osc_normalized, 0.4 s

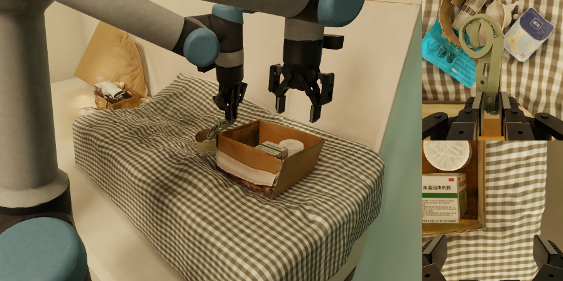R 546 -234 401, -3 -7 -100, 1 -100 7, 74. L 616 23 292, 9 0 -100, 99 9 9, 13. Camera -44 -591 699, 60 64 -48, 73 -69 0

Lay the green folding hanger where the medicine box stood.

[0.000, 0.000, 0.000, 0.000, 0.000, 0.000, -0.75, 0.002, -0.001, -0.001, -0.002, 0.002, -0.001, 0.99]
